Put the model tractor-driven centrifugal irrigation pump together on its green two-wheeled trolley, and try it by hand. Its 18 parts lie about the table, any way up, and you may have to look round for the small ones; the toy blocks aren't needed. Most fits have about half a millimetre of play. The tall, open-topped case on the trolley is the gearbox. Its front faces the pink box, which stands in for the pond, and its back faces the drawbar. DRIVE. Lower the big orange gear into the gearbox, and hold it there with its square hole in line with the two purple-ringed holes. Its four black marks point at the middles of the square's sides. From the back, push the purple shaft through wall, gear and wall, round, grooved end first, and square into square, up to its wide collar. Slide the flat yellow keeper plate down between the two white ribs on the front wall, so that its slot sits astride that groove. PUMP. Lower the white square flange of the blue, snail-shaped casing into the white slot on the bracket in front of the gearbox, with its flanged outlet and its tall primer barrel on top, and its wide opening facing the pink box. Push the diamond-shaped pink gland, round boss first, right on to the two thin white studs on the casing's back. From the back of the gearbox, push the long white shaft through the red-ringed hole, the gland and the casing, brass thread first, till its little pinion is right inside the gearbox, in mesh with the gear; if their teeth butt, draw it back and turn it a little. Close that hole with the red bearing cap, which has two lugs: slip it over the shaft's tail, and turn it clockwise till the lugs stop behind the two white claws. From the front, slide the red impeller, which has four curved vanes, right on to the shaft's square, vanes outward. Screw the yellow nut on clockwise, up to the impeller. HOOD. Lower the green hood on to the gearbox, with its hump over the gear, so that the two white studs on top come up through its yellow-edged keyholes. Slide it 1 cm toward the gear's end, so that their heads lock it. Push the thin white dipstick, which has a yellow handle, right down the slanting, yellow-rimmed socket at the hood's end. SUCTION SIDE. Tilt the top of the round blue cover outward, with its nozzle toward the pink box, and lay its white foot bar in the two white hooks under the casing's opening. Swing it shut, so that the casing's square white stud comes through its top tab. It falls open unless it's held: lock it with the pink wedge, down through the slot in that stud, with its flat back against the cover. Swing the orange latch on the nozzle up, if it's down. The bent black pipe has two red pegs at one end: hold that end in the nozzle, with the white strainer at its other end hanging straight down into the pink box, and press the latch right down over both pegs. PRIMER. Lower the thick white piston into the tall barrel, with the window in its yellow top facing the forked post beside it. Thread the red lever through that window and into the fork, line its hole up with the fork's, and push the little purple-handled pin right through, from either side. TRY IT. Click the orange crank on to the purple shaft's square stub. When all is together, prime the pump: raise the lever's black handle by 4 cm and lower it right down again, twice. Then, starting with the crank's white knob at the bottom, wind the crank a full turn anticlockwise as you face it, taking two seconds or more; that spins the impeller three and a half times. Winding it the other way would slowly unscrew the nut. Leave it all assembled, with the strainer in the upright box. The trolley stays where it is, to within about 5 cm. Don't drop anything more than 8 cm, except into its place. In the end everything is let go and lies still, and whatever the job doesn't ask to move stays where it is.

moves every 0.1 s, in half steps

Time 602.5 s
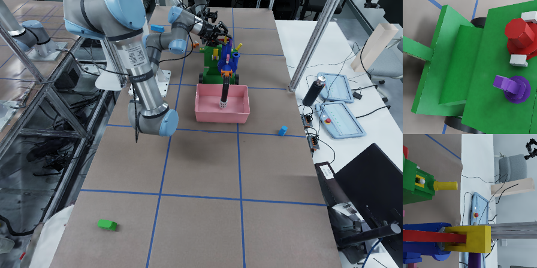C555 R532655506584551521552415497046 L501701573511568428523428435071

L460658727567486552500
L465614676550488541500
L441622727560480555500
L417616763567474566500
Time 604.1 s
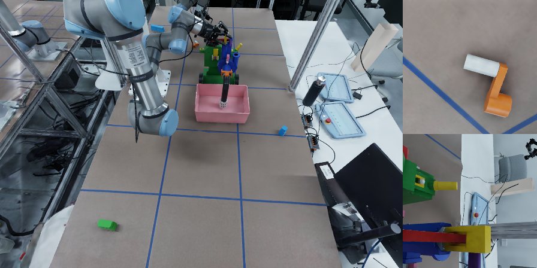C555 R532655506584551521552415497046 L474730649464591479569511428071

L498500502
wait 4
L511530509498510496500
L531590529493530487500
L549648550488550477500
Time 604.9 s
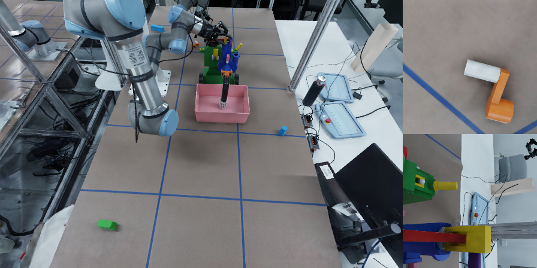C555 R532655506584551521552415497046 L474731650464591479568510427071

L551662553486554475500
L540630542490544479500
L525586528493530487500
L513548515497516492500
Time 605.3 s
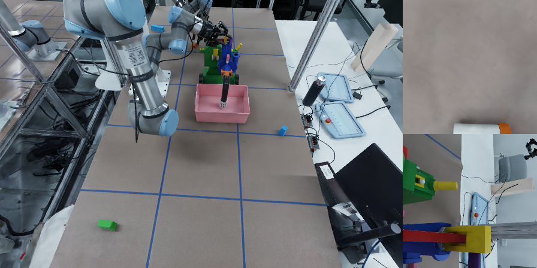C555 R532655506584551521552415497046 L480749656469593481552500414071

L507524507498508496500
L502512504
L502506500
hold
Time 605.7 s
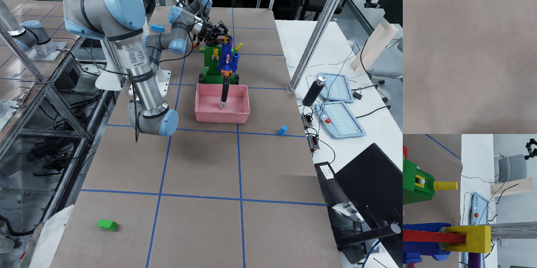C555 R532655506584551521552415497046 L480751656470593481550499413071

hold
hold
hold
hold
L500498500500500500460
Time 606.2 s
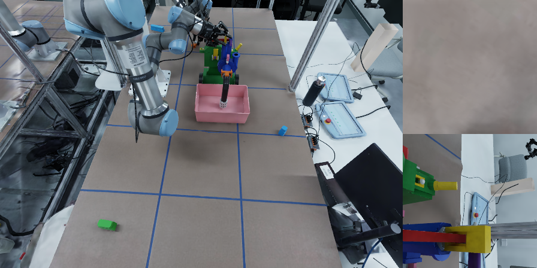C555 R532655506584551521552415497046 L480752656470593481549498413071

L500498500500500500460
L500498500500500500460
hold
L500500502500500500460
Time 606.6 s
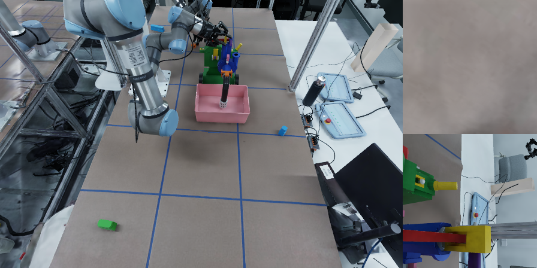C555 R532655506584551521552415497046 L480752656470593481549499413052

L500500502500500500460
L500488502500500500460
L500476502500500500460
L500464502
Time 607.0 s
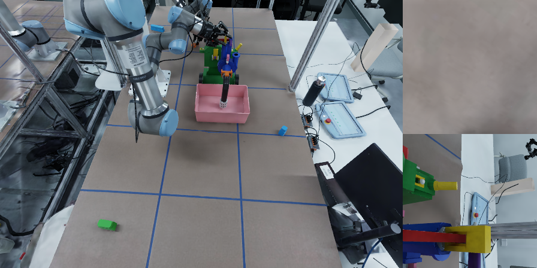C555 R532655506584551521552415497046 L481750656470593481549498413052

L498458502
L498454502
L498464502
L500476502
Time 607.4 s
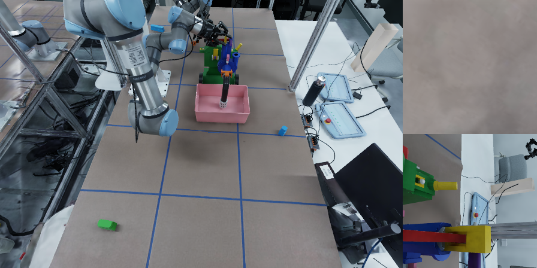C555 R532655506584551521552415497046 L480745656470593481549498413052

L500486500
L500494500
hold
hold
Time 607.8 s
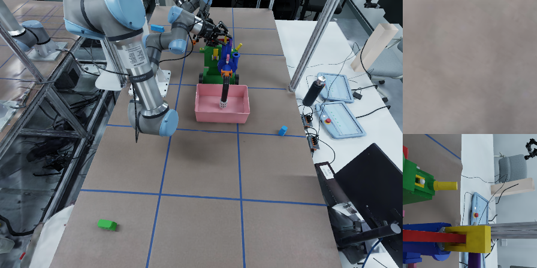C555 R532655506584551521552415497046 L480744656470593481549498413052

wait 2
R481494508498494502500
R426478521493480507500
R353454534485462513500
R285432537480444520500
R247418522476432522500
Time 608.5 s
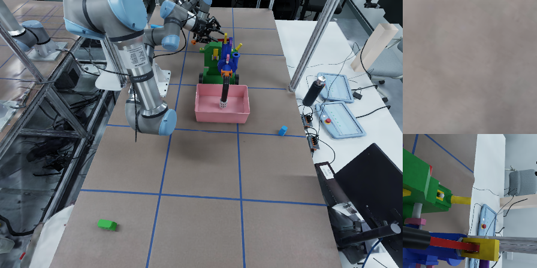C555 R518650509578556528556417508046 L480744656470593481549498413052

R296432510482444518500
R310434492483444516500
R356448484489456511500
R398464486493468509500
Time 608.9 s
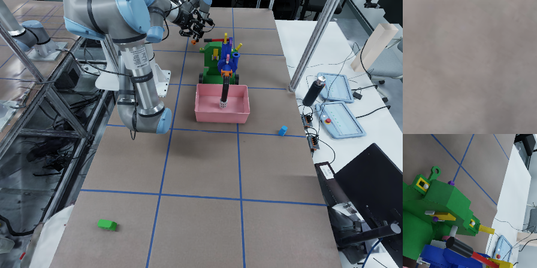C555 R496643510567563540557422526046 L480744656470593481549498413052

R435478490495480507500
R463490493496488504500
R482496498498494502500
R490496499
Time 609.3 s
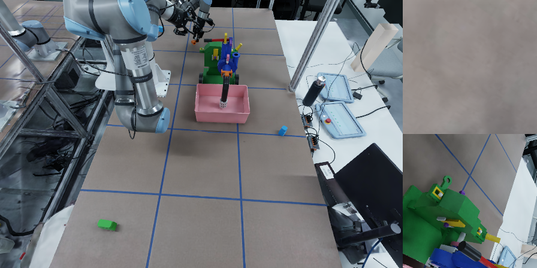C555 R489640508562565544557424532046 L480744656470593481549498413052

R494498501
R496498500
hold
hold
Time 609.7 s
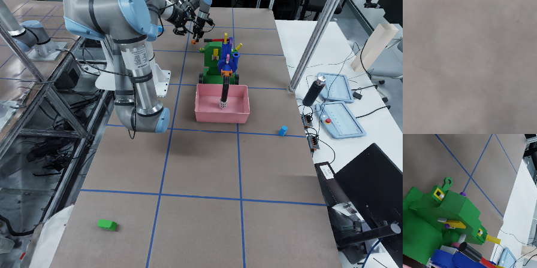C555 R488640508562565544557424533046 L480744656470593481549498413052

hold
R505508512
R516526539
R534554577500502496500
R551584616499502494500
R568610646497504492500
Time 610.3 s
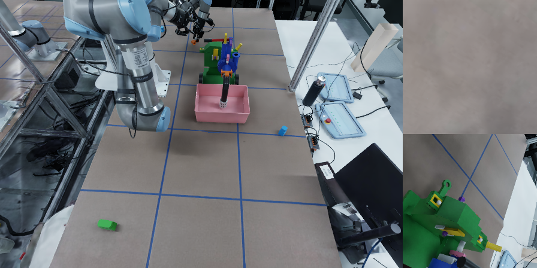C555 R491645516562565544556424533046 L480744656470593481549498413052

R580628659497504490500
R583634655497504490500
R579626637497504492500
R564602602497502494500
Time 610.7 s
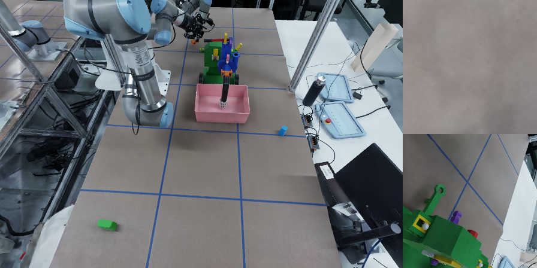C555 R500661535565563542554422533046 L480744656470593481549499413052

R547570568
R530542537
R518522518
R511510507
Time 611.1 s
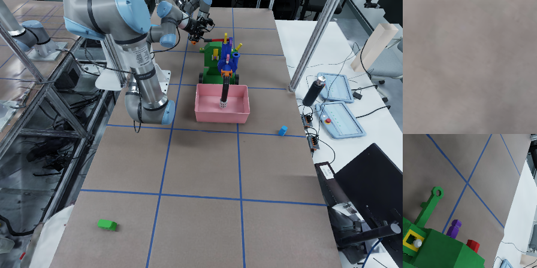C555 R504667541566563542553422533046 L480744656470593481549499413052

R506504503
R504502502
R504502500
hold
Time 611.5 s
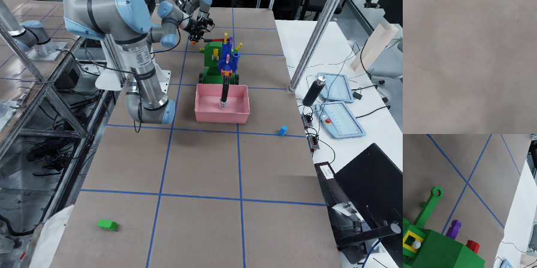C555 R504668542566563542553422533046 L480744656470593481549499413052

hold
L507500493
L525500471500506498490
L554500439501512494490
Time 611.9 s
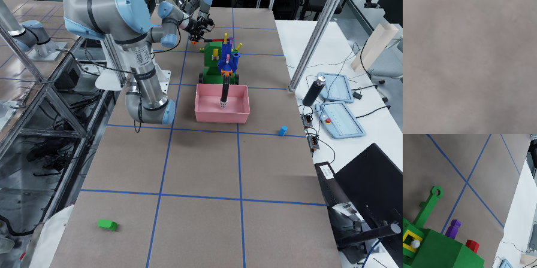C555 R504668542566562542553422533046 L481744655470593481549499413052

L587496399501520492490
L619486360501526488490
L644468321501534486490
L659446294502540484490
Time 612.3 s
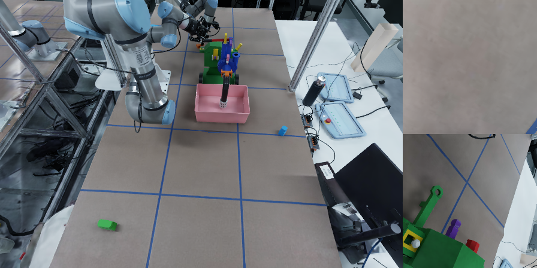C555 R504668541566562542553422533046 L492744643472595484541497409052

L625450335501532486490
L627430321503534486490
L625406313503538486490
L627378295505542485490
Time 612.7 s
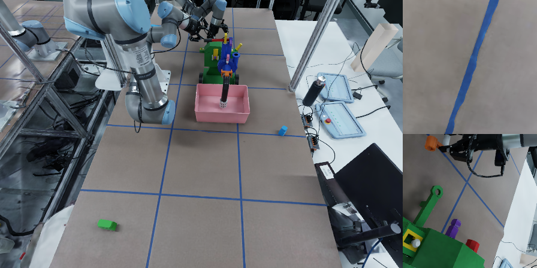C555 R504668541566562542553422533046 L508737621475596489527496404052

L599396336503534490490
L591378337503536490490
L577366344505534489490
L569354345505536489490
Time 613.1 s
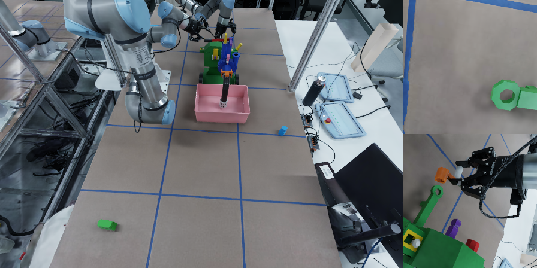C555 R504668541566562542553422533046 L522722597479598495510497401052

L558350356505534491490
L545362379505530493490
L532392411504524496490
L521426444502516496490
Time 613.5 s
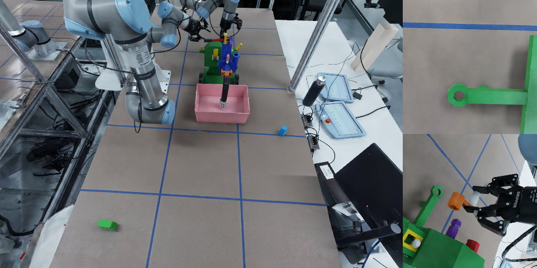C555 R504668541566563542553422533046 L527706582481598500497499400052

L513456469502508498490
L506476483
L505486491
L504492496
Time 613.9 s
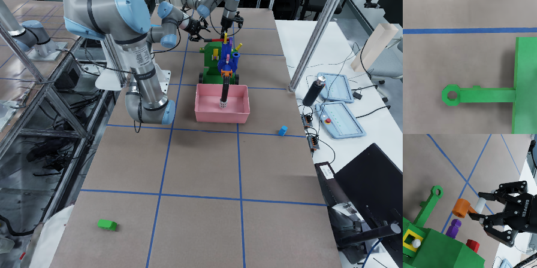C555 R504668541566563542553422533046 L528702579482598501494500400052

L504496498
hold
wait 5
L498496500497500494490
L496494500495498490490
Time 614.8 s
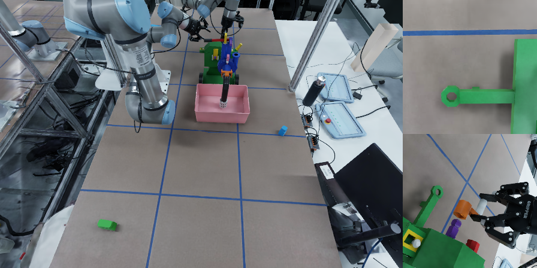C555 R504668541566563542553422533046 L529701578483599501494500400052

L496494496495498490490
L495496494497498492490
L493498491
L495500490
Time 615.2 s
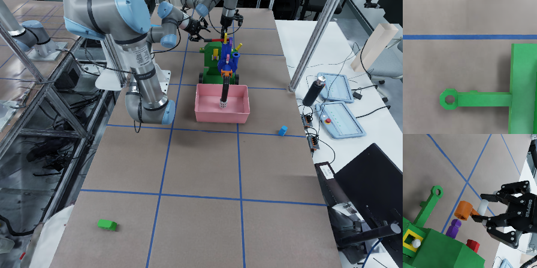C555 R504668541566563542553422533046 L529701578487599499495498400052

L495500490
L495500490
L495500488
L495500488
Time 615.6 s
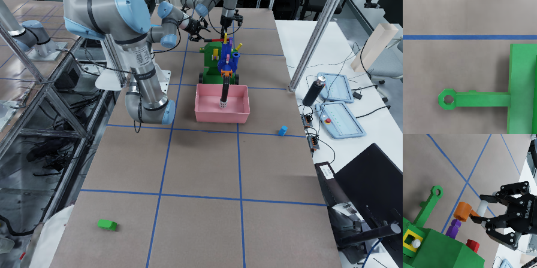C555 R504668541566563542553422533046 L529701577487599499495498400052

L495502488
L497502490
L497502490
L497502490
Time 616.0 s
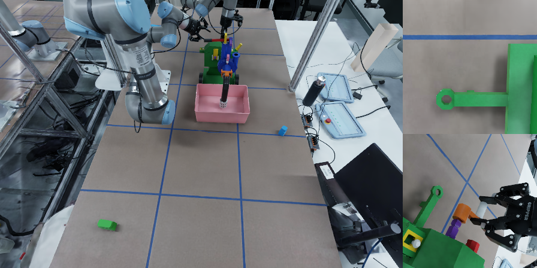C555 R504668541566563542553422533046 L529701576487599499495498400052

L497502490
L495502490
L495502490
L495502490
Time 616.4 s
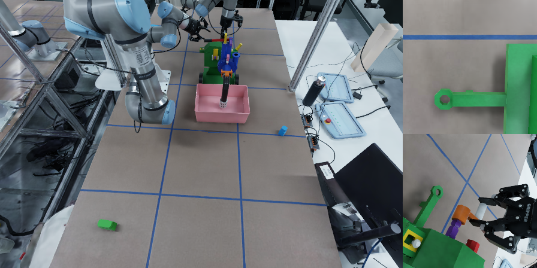C555 R504668541566563542553422533046 L529701575487599499495498400052

L495500492
L497500494
L498500496
L498502496
L498502498
L498502498
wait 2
L497500494
L499500492
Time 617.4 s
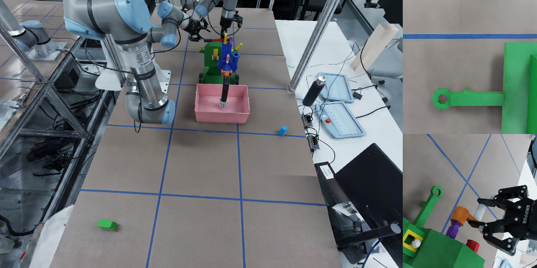C555 R504668541566563542553422533046 L528701574487599499495498400052

L499500490
L499500488
L499500488
L499500488
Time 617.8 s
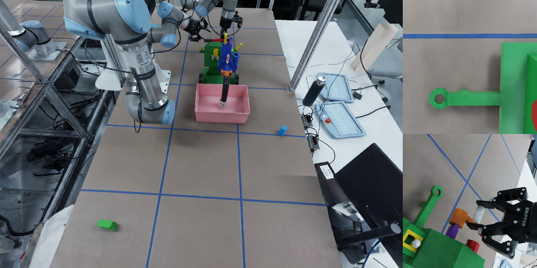C555 R504668541566563542553422533046 L528701573487599499495498400052

L501500490
L501500490
L501500490
L499500492
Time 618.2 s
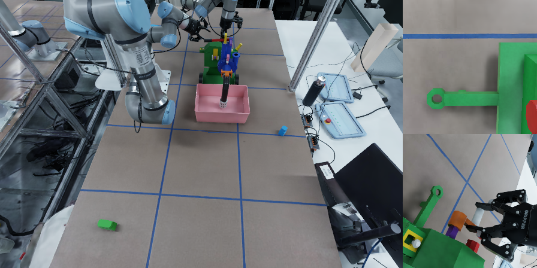C555 R504668541566563542553422533046 L528701572487599499495498400052

L499500492
L499498492
L499498494
L499500494
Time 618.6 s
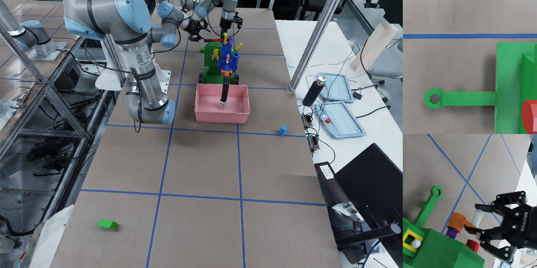C555 R504668541566563542553422533046 L528701571487599499495498400052

L499500494
L501500494
L501500492
L501500492
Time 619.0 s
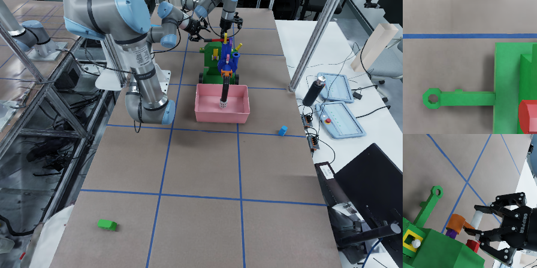C555 R504668541566563542553422533046 L528701570487599499495498400052

L499500492
L500500496
hold
hold
hold
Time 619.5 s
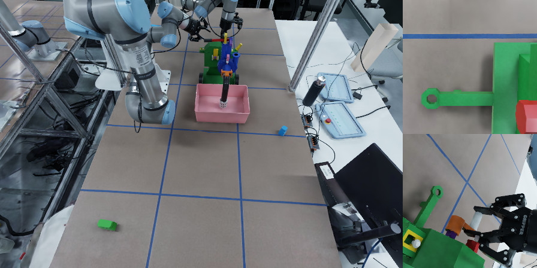C555 R504668541566563542553422533046 L528701569487599499495498400052

L500498498500500500514
L500498498500500500512
L500498498498500500512
L500498498498500500512
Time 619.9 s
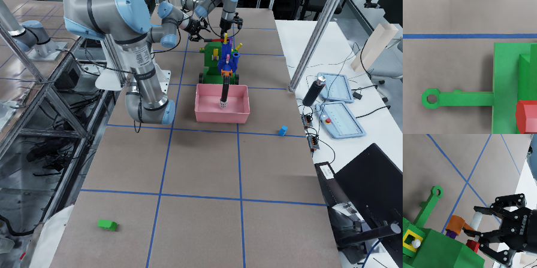C555 R504668541566563542553422533046 L528701569487599499495498400057

L502486498498500500512
L504476502
L506464503
L508454503
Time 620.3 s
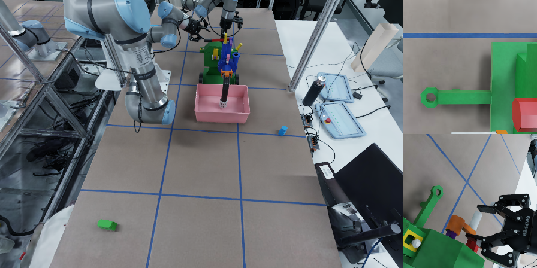C555 R504668541566563542553422533046 L528699569486599498495498400064

L508462503
L506472503
L504482504
L504488502
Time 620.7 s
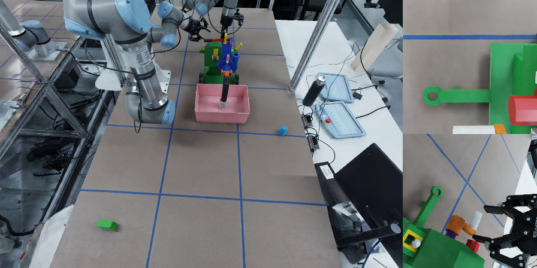C555 R504668541566563542553422533046 L528695569486599498495498400064

L504492502
L502494502
hold
hold
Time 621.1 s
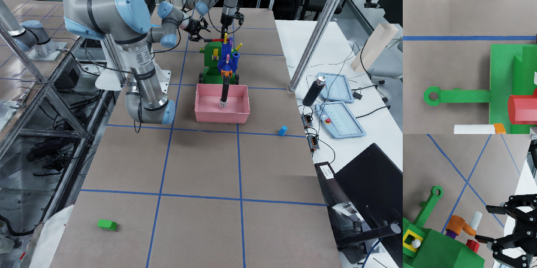C555 R504668541566563542553422533046 L529694569487599498495498400064

hold
hold
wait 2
R500498498507510511488
R499496494512520523488
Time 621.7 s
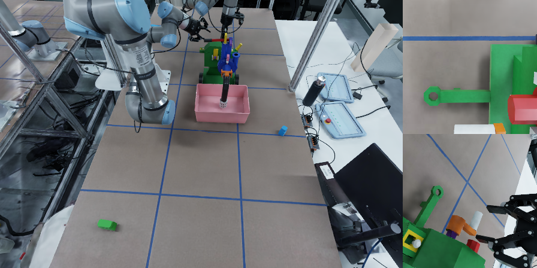C555 R504668541566563541554422532046 L529694569487599498495498400064

R499492490517530534488
R500486484520538542490
R500484480522542544495
R500482476521546546500
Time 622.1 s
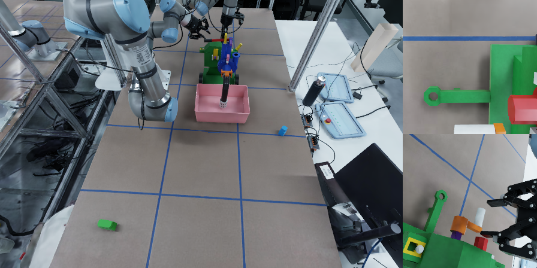C555 R504667540561569538568429520034 L529694569487599498495498400064

R499480474520548544500
R501478472520550544500
R501478472518552542500
R501478472518554540500
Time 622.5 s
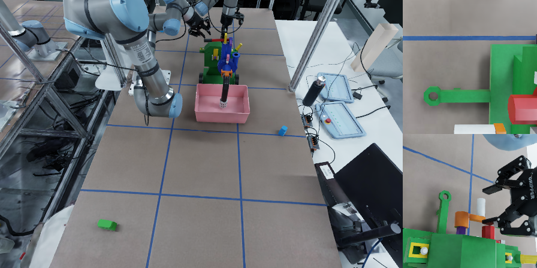C555 R504665536554578532583444496034 L529694569487599498495498400064

R501476470516556539500
R499476470516556539500
R499476470516556537500
R499476470513558535500
